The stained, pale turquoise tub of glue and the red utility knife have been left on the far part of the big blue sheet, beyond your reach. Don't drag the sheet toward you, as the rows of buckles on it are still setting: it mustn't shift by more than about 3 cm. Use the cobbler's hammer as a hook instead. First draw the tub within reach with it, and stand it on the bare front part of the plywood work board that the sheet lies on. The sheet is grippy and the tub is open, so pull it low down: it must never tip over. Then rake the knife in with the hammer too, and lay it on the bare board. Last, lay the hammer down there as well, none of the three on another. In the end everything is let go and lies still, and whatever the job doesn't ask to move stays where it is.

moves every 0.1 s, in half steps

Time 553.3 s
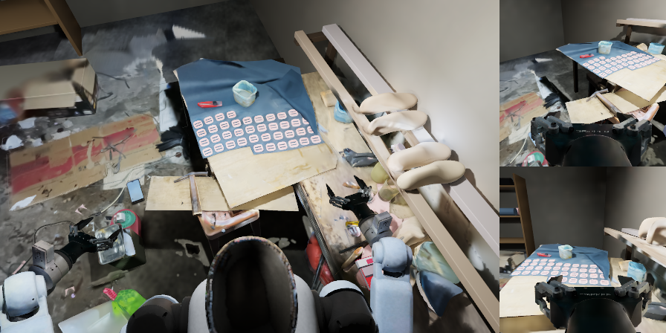C561 R576737363472523593596501529104e593750212 L384736324531557576593498464104e396710184

L516518510503496499500
L532536517506494500500
L559556526511492498500e526498479
L571568534512488496500e526496479
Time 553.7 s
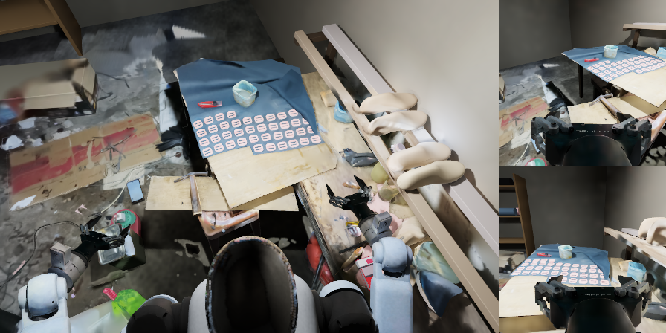C561 R576737363472523593596501529104e593750212 L389744329524552582596501471104e400712182

L583582530510490495500
L584578533512490496500
L585576535513490494500
L585574535513490494500e513544511
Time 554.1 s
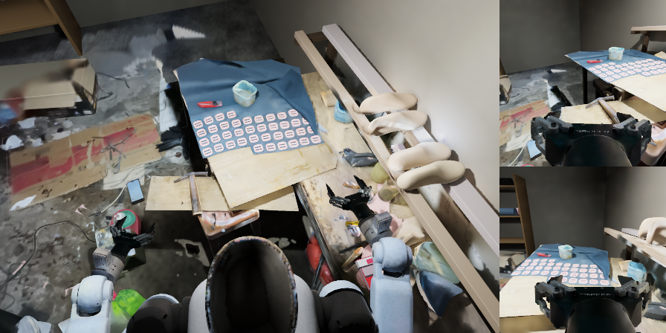C561 R576737363472523593596501529104e593750212 L401759335518545588598502479104e404717181

L583576536513488494500
L583576534513488494500
L583576536513488494500
L578578537513488494500
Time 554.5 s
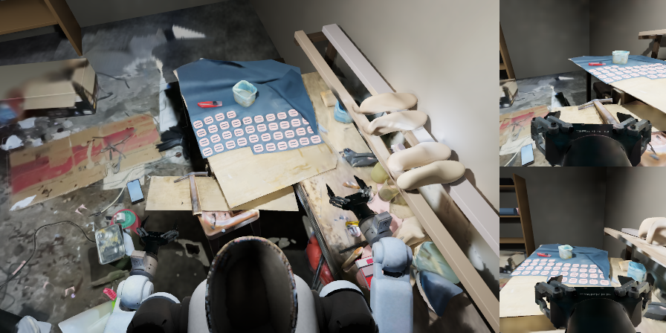C561 R576737363472523593596501529104e593750212 L418776343508534594600502491104e410731186

L578578537513488494500
L576582536513488494500
L576580536513488494500
L574582538512486496500
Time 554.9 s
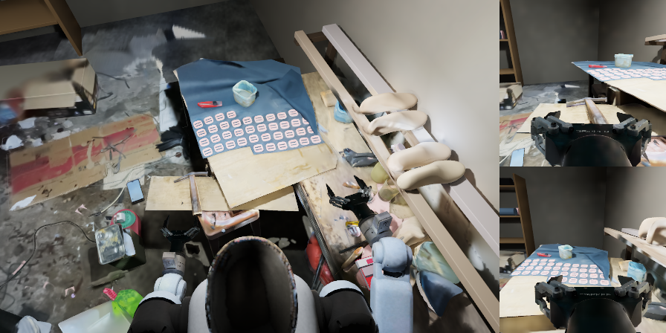C561 R576737363472523593596501529104e593750212 L432791351499524597600501501104e421747193

L561568531509490497500
L549554523506494496500e516538539
L521528511e494516523
L511510504
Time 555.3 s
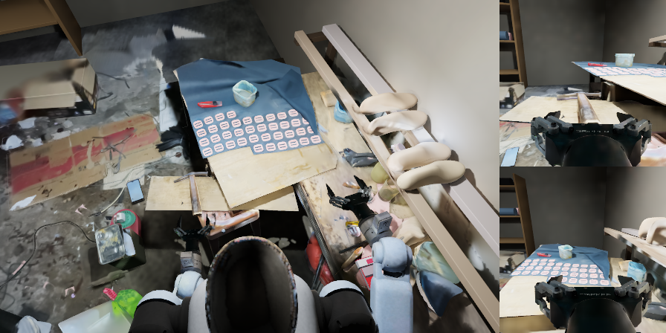C561 R576737363472523593596501529104e593750212 L440799354495521598600499505104e427755199

hold
hold
L502516513498494499482
L504532527496488499482
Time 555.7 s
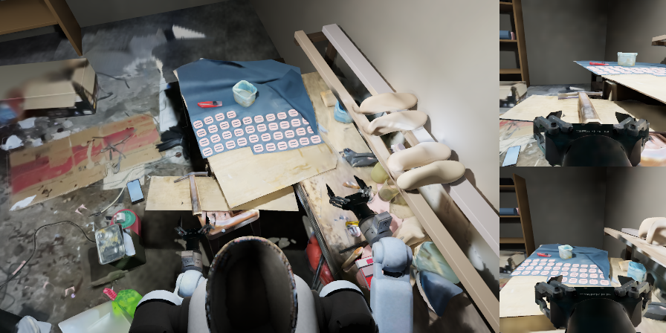C561 R576737363472523593596501529104e593750212 L440801356492521597600498508094e428756201

L506538534496488499471e504532546
L504536533496488501481e490528549
L506530527497492501482
L506526519498496499490
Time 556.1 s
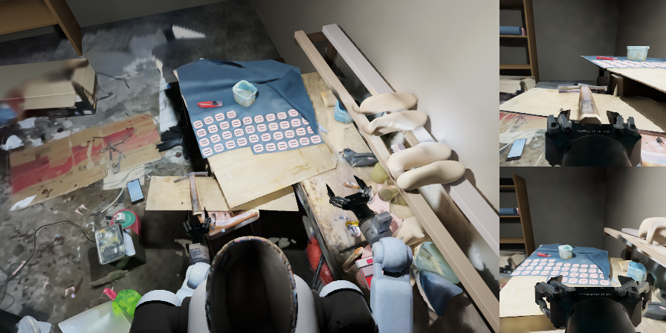C561 R576737363472523593596501529104e593750212 L440808362485524596599498515067e429762209

L501516509498498499487e487508519
L499504504500498500491e484502511
L502500501502500501495
L503502499
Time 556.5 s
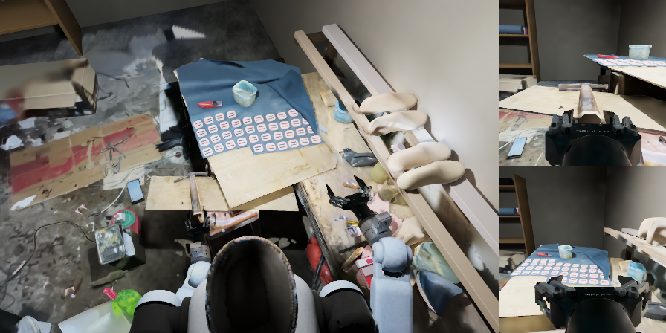C561 R576737363472523593596501529104e593750212 L440809363484524596599498517057e428763211

hold
hold
L500500500500500500460
L500500500500500500460
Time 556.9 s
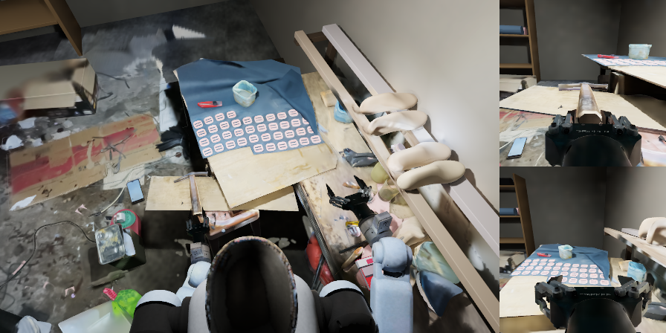C561 R576737363472523593596501529104e593750212 L440809363484524596599498516043e428763211

L500500500500500500460
L500500500500500500460
L500500500500500500460
L500500500500500500460
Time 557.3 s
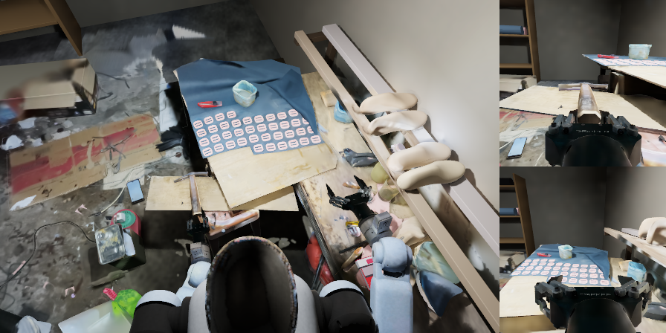C561 R576737363472523593596501529104e593750212 L440809363484524596599498516040e427762211

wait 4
L482492490498510493490
L464486482496518488490
L437490473497526503490
L428496469500532519490
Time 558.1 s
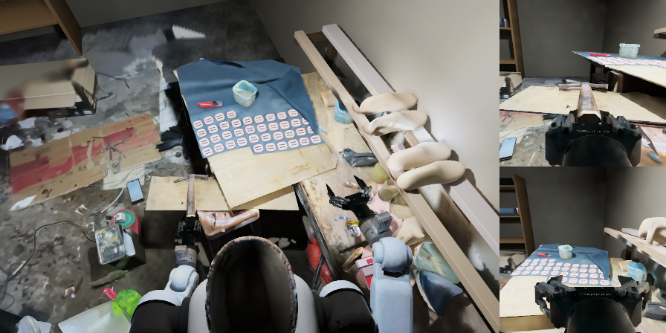C561 R576737363472523593596501529104e593750212 L433808359500526597600497500040e414755207

L435484480503528541490
L451472490506522557490
L472466497509518562490
L478466501510514565490
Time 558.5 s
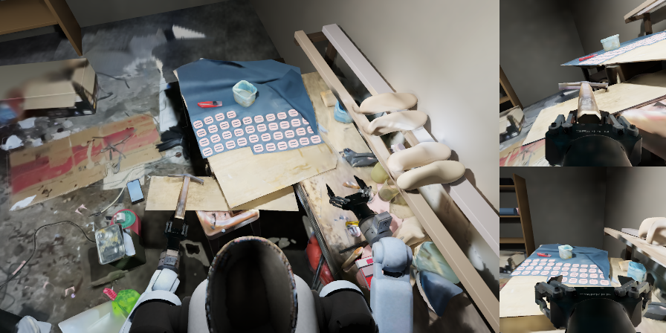C561 R576737363472523593596501529104e593750212 L423803357505523597591538486040e400746207

L487466502512510563490
L489468502512508563490e489492502
L493472502512508563490e494498504
L491474503514506564490
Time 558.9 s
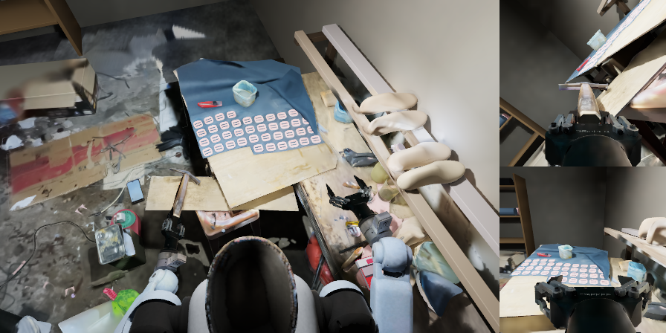C561 R576737363472523593596501529104e593750212 L421796357502516599561578486040e397744208

L489464507514506564490
L487452515514506564490
L490420541512508546490
L495392564509510528490
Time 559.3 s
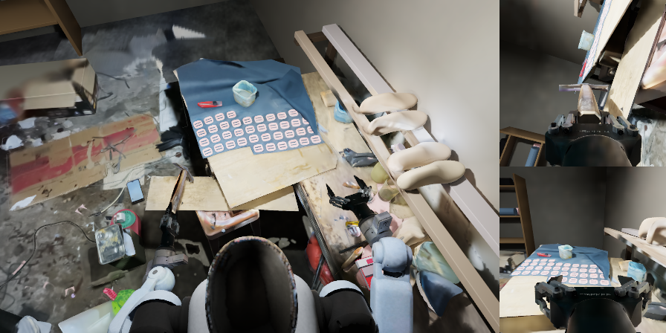C561 R576737363472523593596501529104e593750212 L418787362502512599526596488040e391742213

L501372585510510514490
L506376595509508505490
L529400609508506503490
L546420621508504503490
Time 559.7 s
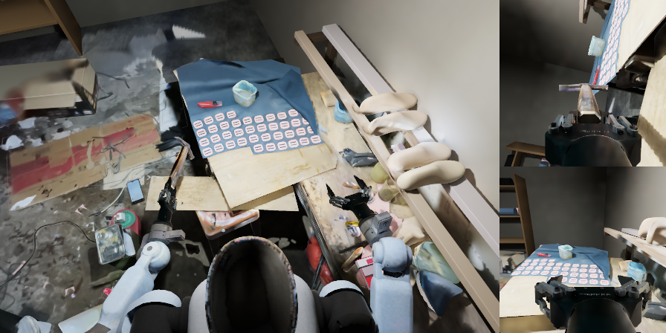C561 R576737363472523593596501529104e593750212 L420771378506510599521597489040e385742224

L563446627506504500490
L567464628504504499490
L568470630504504499490
L565470632e563556625
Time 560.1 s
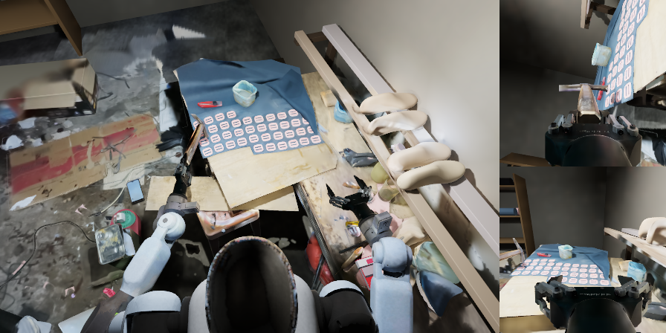C561 R576737363472523593596501529104e593750212 L433765403509510599520597489040e393755247

L560474634e574546626
L556480635505498497490
L548484639503494499490
L546490638503492499490
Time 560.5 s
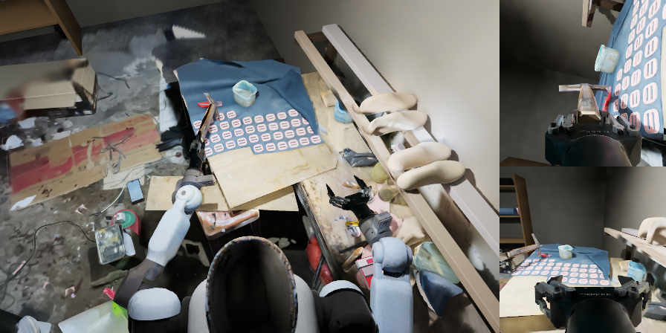C561 R576737363472523593596501529104e593750212 L447764433507509599522597490040e410762275

L538492631503492499490
L531494620503492499490
L521492589502494501490
L516490560
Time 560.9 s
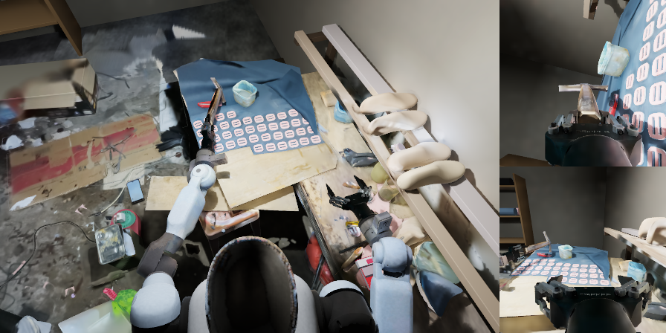C561 R576737363472523593596501529104e593750212 L453765453502509600523597491040e424760294

L502490530
L500488513
L499486504
L501484503
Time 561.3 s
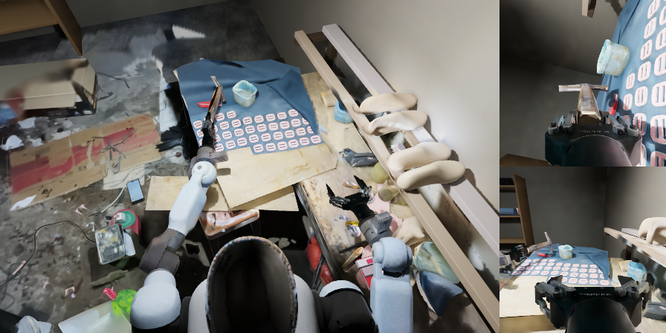C561 R576737363472523593596501529104e593750212 L453766456502509600522597490040e425759296

L501484503
L501484503
L501486503
L501490503
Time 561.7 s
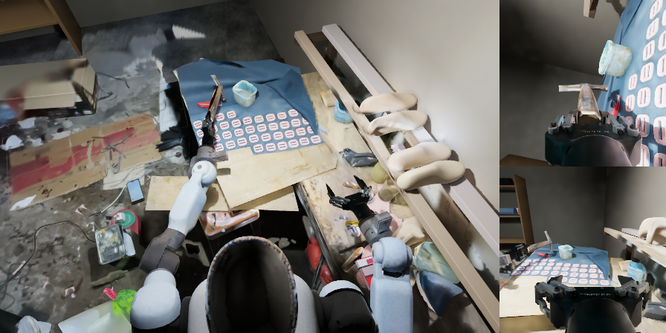C561 R576737363472523593596501529104e593750212 L454764456502508600522597491040e425759296

L500494500
hold
hold
hold
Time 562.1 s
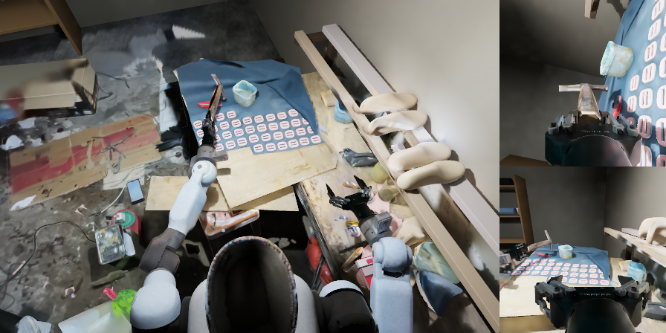C561 R576737363472523593596501529104e593750212 L454763456502508600522597492040e425759297

hold
L504506518499498497490
L511510537495498496490
L520512566492498493490
L522514585492498493490
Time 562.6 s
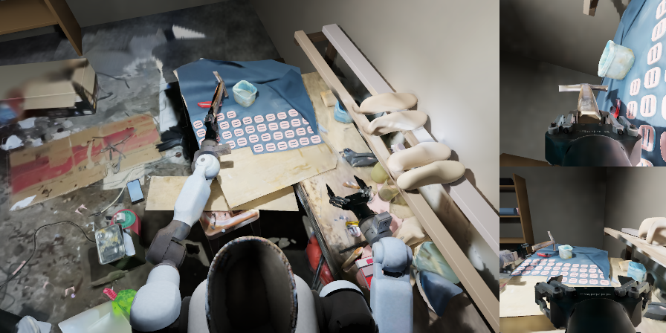C561 R576737363472523593596501529104e593750212 L456765463502511599525596489040e430756303

L526518593489496488490e557428593
L524520591486494485490e565410596
L525516563482490471490
L528512537478484452490
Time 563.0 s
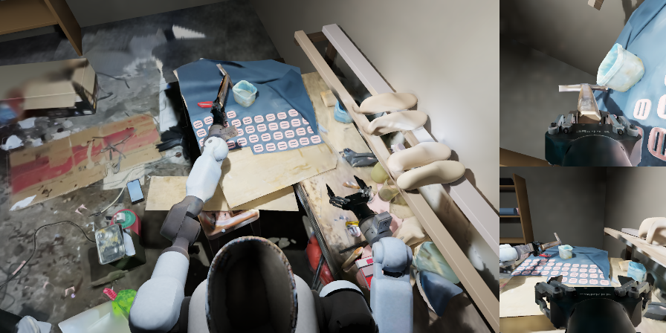C561 R576737363472523593596501529104e593750212 L463769480499522598545587481040e444740321

L520518515479484444490
L518514508484486448490
L516518503488486447490
L517524499488488447490
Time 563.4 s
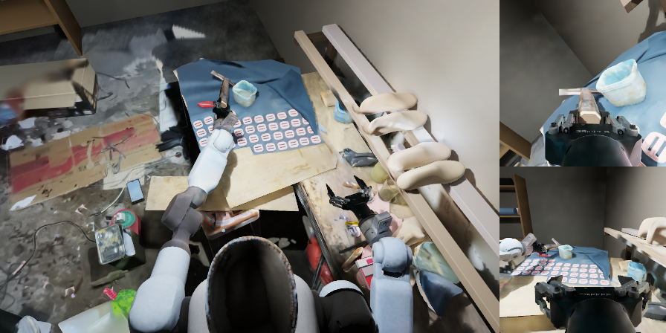C561 R576737363472523593596501529104e593750212 L466772481499532595579558481040e446733326

L516534497488490447490
L516540495490492448490
L515544492491492453490
L514548490491494453490
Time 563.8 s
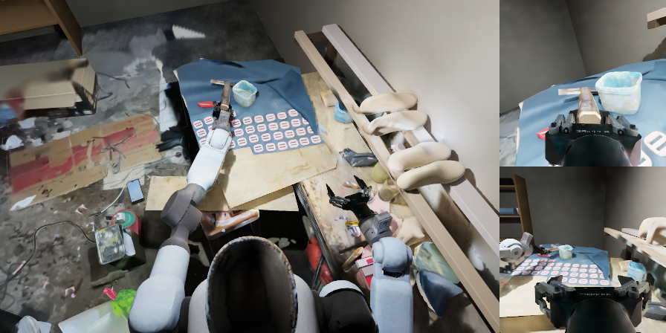C561 R576737363472523593596501529104e593750212 L468778481505536593596522486040e446731327

L516544491493496459490
L511540491494496466490
L511528493497500484490
L510518495
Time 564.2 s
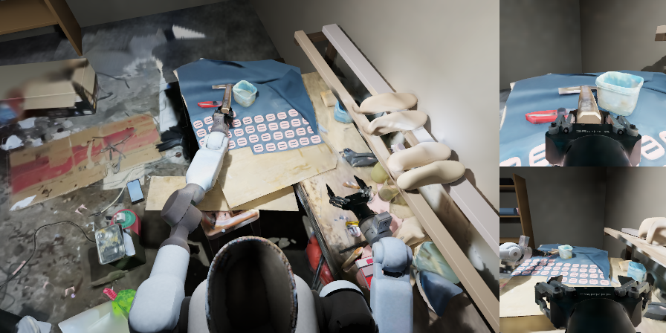C561 R576737363472523593596501529104e593750212 L469782480509536593599503489040e446730327

L510512495
L510510495
L510508495
L510508495
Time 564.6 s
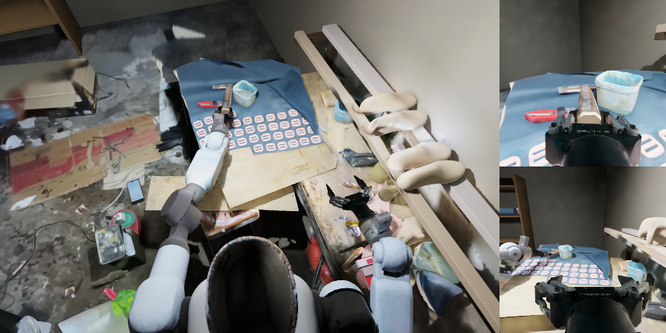C561 R576737363472523593596501529104e593750212 L469783480509536593599503489040e446730327

L509508497
L507508498
L505506497
L504502499
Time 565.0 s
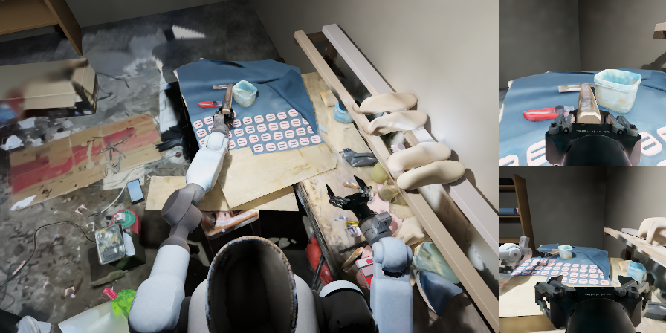C561 R576737363472523593596501529104e593750212 L470784480510537592599503488040e446730328

hold
hold
hold
hold
L509500492
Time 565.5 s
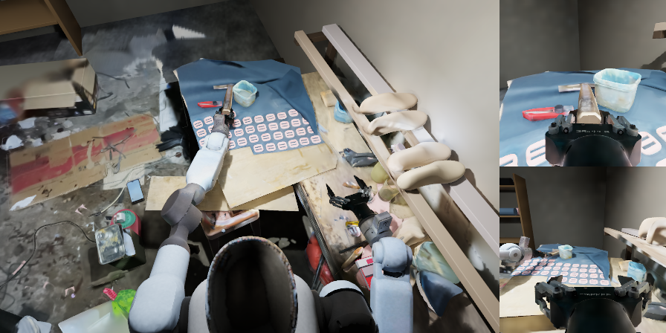C561 R576737363472523593596501529104e593750212 L470784480510537592599503488040e446730327

L518500485504502499490
L520502477506504500490
L515502475506504500490
L515500473
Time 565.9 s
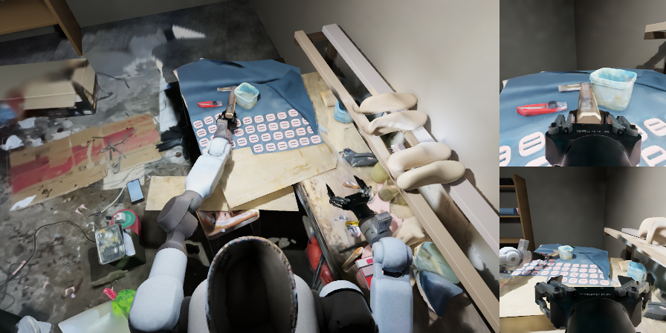C561 R576737363472523593596501529104e593750212 L474785476512535593599503486040e442736324

L518500472504504501490
L522500465506506500490
L524502461507508498490e456524475
L525502458507510498490e456520475
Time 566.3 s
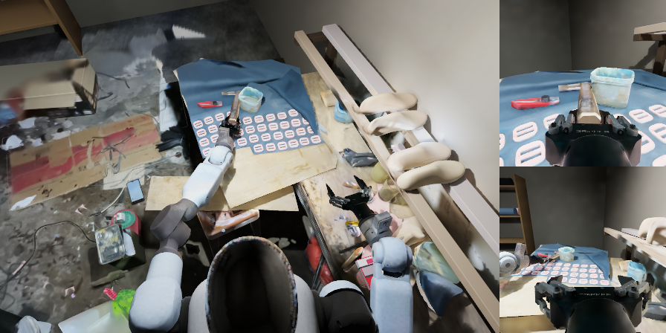C561 R576737363472523593596501529104e593750212 L478786469516532593598502482040e436742319

L525502456508510503490
L526502454508508501490
L527502452507508498490
L525500445505508497490
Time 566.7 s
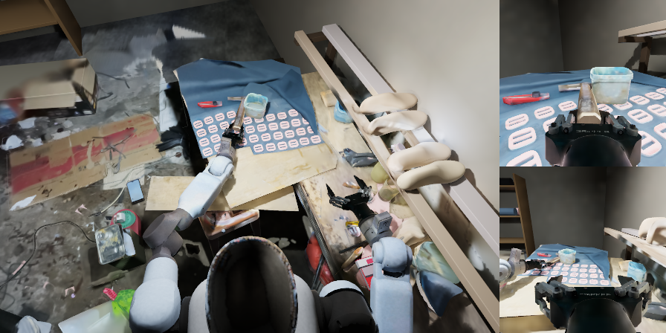C561 R576737363472523593596501529104e593750212 L484788458523528593597503475040e428747311

L524500441505508497490
L525500439504508499490
L525500439504508499490
L525500437505510497490
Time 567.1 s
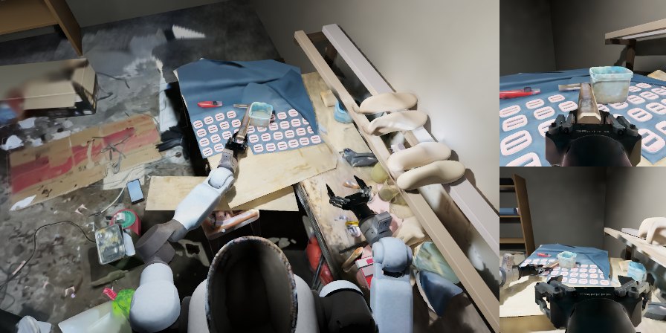C561 R576737363472523593596501529104e593750212 L489789446529526592595502469040e421752304

L523500438505510497490
L523498438503508499490
L525498439503508499490
L525496439503508499490
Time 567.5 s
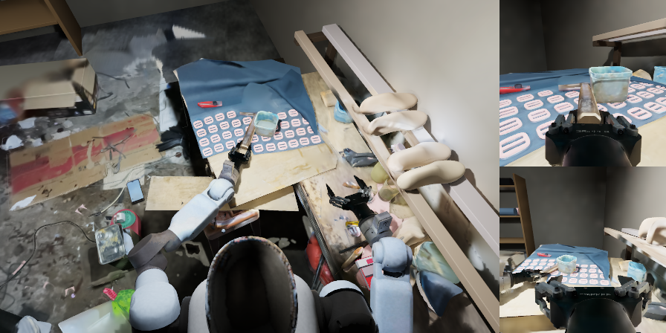C561 R576737363472523593596501529104e593750212 L494790434535524590593502463040e416755297

L523498438501508498490
L525496439501508498490
L525496439501508498490
L525496439501508498490
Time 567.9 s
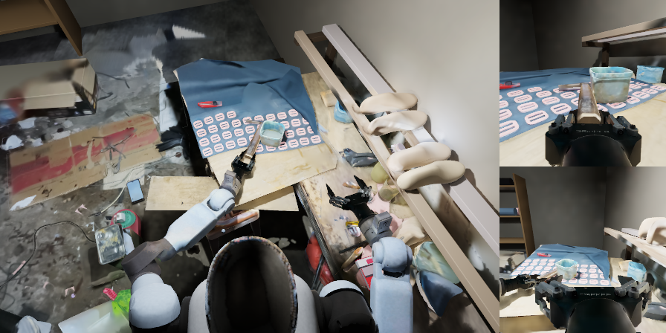C561 R576737363472523593596501529104e593750212 L499790422541524588591500458040e411756290

L525498439500508500490
L525498439502508501490e488514460
L524498441501508498490e493516459
L521500444499506497490
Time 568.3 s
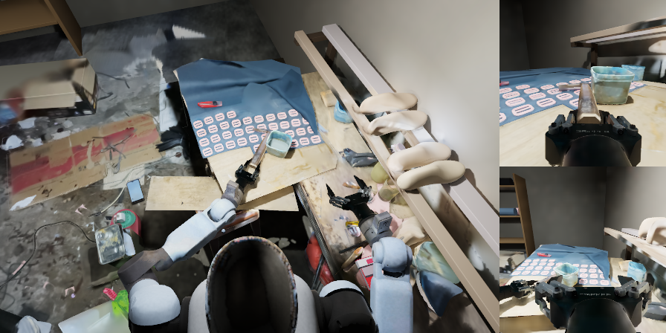C561 R576737363472523593596501529104e593750212 L504790410546524586588500453040e409758284

L520500448500506500490
L520500448500506500490
L520500446501506498490
L520502446501506498490
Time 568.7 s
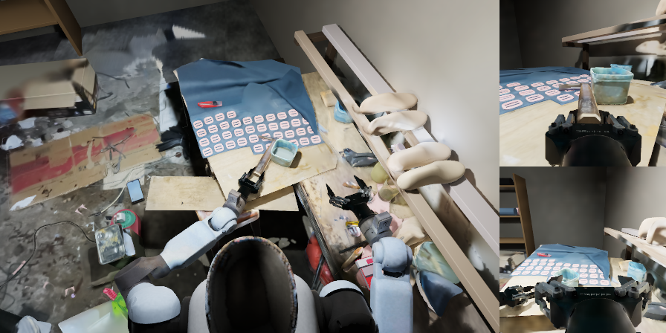C561 R576737363472523593596501529104e593750212 L508790401549524584586499449040e407759280

L520502446
L518500453500504500490e498510470
L515498461e499508472
L504498482
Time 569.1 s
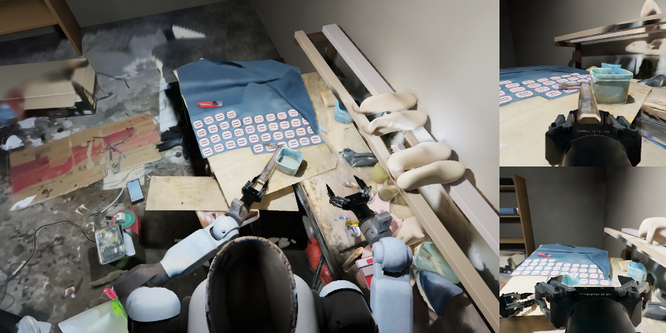C561 R576737363472523593596501529104e593750212 L512791391552524582584498446040e406760274

L497498495
L496498501
L496498501
L496498501
L496498501
L496498501
L497498501
L497498503
L497498503
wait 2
L497498501500502500514
L497498501500502500513
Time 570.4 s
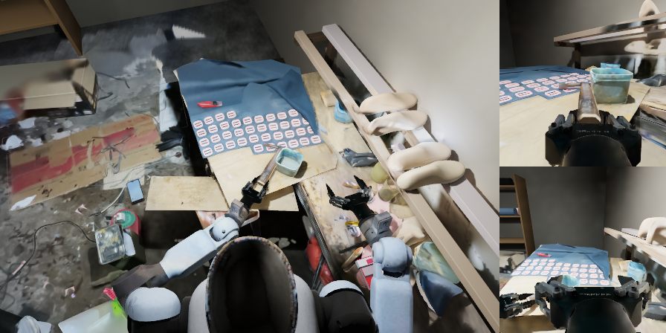C561 R576737363472523593596501529104e593750212 L512790391553523582584499446044e405760274

L499498502500500500511
hold
L503504499
L501506498
L501504498
L500510500
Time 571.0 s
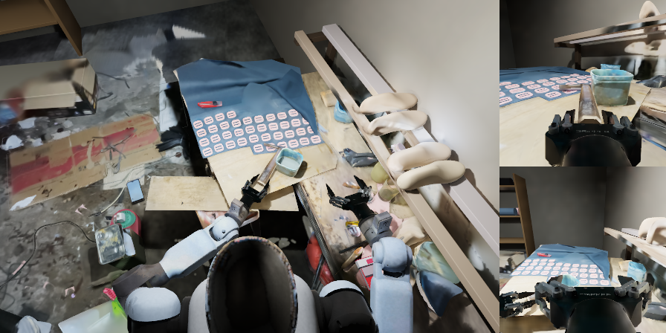C561 R576737363472523593596501529104e593750212 L512790391553523582584499446051e405760274

L498514499
L498512499
L501510498
L501506498500500500460
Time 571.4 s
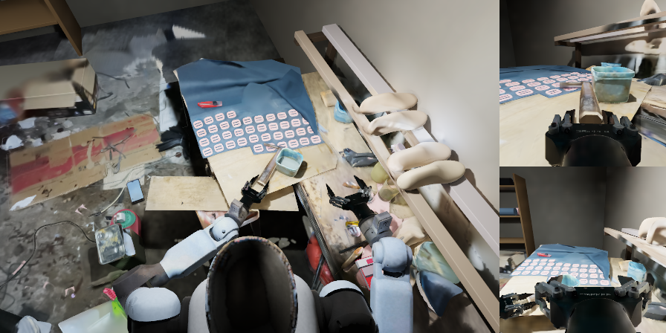C561 R576737363472523593596501529104e593750212 L512792391553523582584499446046e406760274

L501504498500500500460
L501502498500500500460
L501502498500500500460
L500502500500500500460
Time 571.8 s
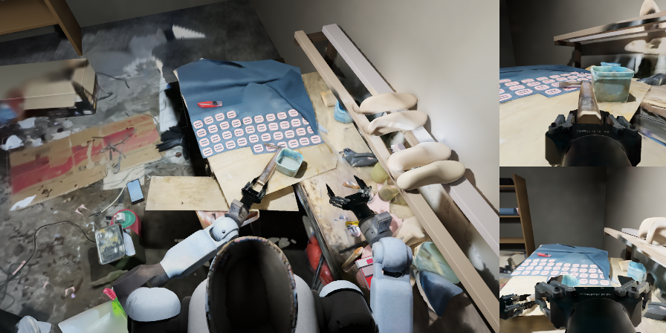C561 R576737363472523593596501529104e593750212 L512792391553523582584499446040e406760274

L500502500500500500460
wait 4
L495494503508500513490
L491486508516500529490
L486474510524500542490
L483460513531500551490
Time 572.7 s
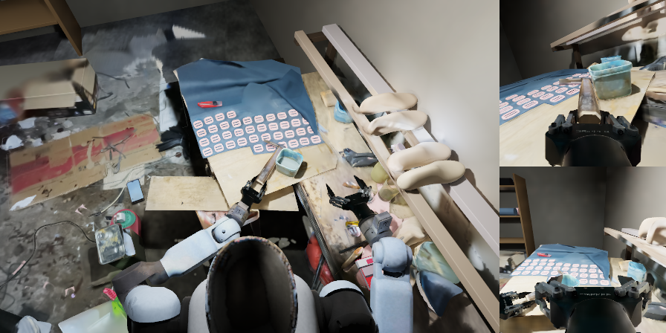C561 R576737363472523593596501529104e593750212 L510791391548525584582520447040e405759277

L485454512537502555490
L488452511538502555490
L487456506537502555490e493486521
L489458502537502555490e492486518
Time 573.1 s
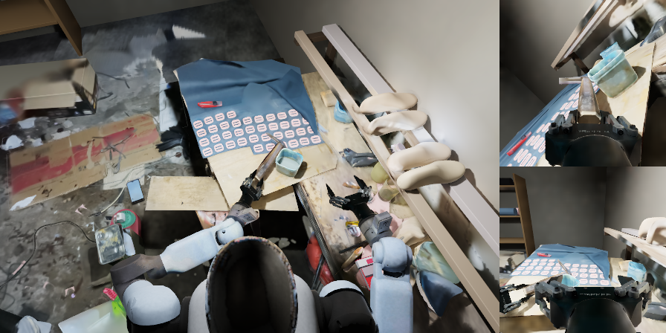C561 R576737363472523593596501529104e593750212 L506783393538520590560569460040e402755283

L485462501535502552490
L482464502537502555490
L461446521535500552490
L443430538533500547490e460454525
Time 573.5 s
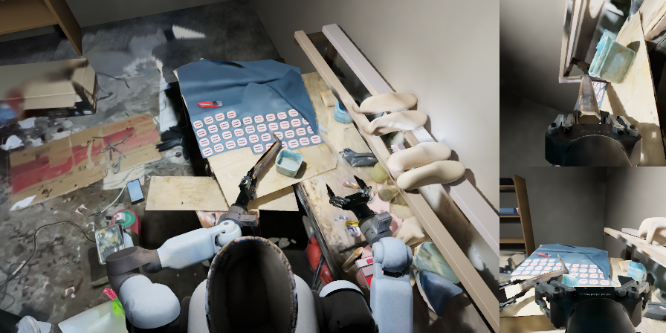C561 R576737363472523593596501529104e593750212 L500776395533512594526594479040e398749288

L419436559522494529490e460464506
L409452569510490508490
L401462574506488500490
L398462577506486500490
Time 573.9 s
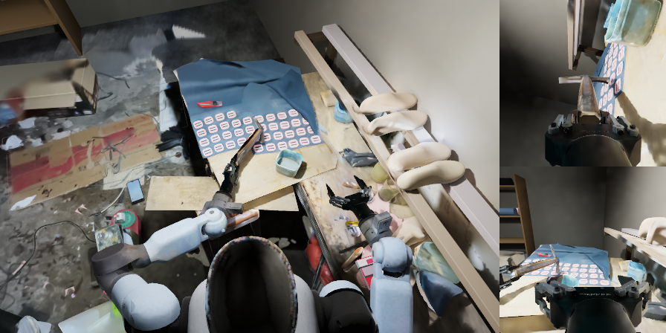C561 R576737363472523593596501529104e593750212 L481770408526509596519597485040e391743288

L400464576504486501490e487494489
L402464577504486501490e491498489
L399466576505484497490
L401472574504482499490
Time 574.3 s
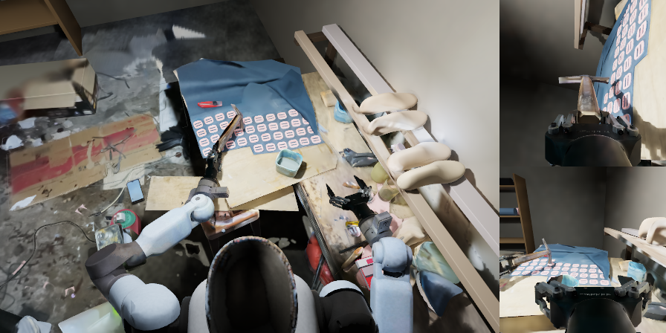C561 R576737363472523593596501529104e593750212 L462768422516510598520597487040e390742287

L407472574504480499490
L412470574504480499490
L416474573504480499490e526514517
L416476573504476499490e533520520
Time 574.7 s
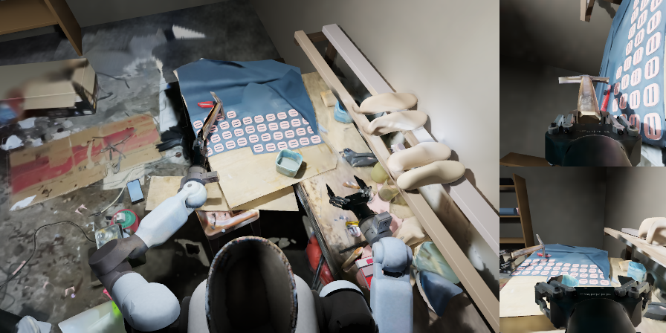C561 R576737363472523593596501529104e593750212 L445766435501509600521597491040e393743291

L417480571503474497490
L416482573503476499490
L426482574506476496490
L439490574504474493490e569516546
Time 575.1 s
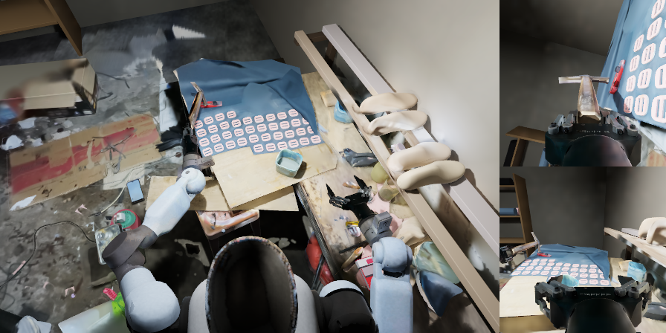C561 R576737363472523593596501529104e593750212 L431767447487509599524597494040e400745297

L468508569503472484490e597524552
L481520568504470476490
L501526542503474461490
L510524520503476448490
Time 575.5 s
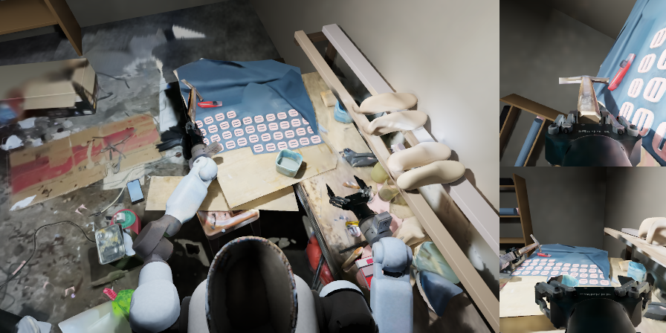C561 R576737363472523593596501529104e593750212 L430775458469515594546589501040e422750307

L512516508507482441490
L513516504511488436490
L506520500511490436490
L509522499511492436490
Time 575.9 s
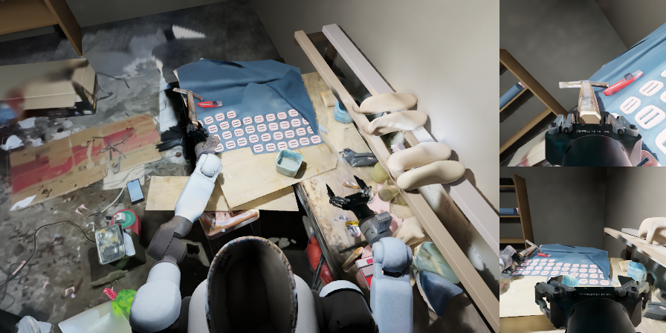C561 R576737363472523593596501529104e593750212 L432780459469523592580559512040e432754306

L513526498512494439490
L513528498513496443490
L511528498512498447490e502510488
L505526497511498449490e493506489
